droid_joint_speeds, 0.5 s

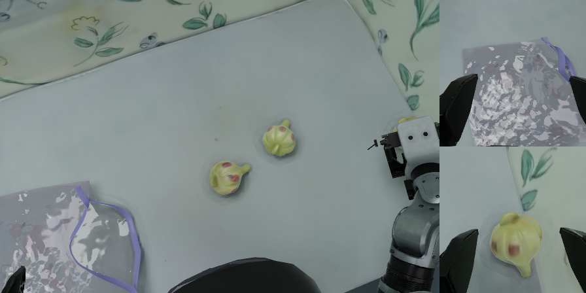R joints -6 -7 -40 -28 -33 44 42, 224 -385 79, 73 -43 -53, -20 -88 44, 68. L joints -3 48 54 -41 2 85 -83, 217 290 176, 75 -28 -60, -32 -95 5, 82. Camera 109 9 713, 30 -11 -95, -33 -94 0

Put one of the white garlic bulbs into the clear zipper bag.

[-0.04, 0.05, -0.02, 0.20, 0.03, -0.20, -0.19, 0.17, 0.00, 0.00, 0.00, 0.00, 0.00, 0.00, 0.00, 0.00]
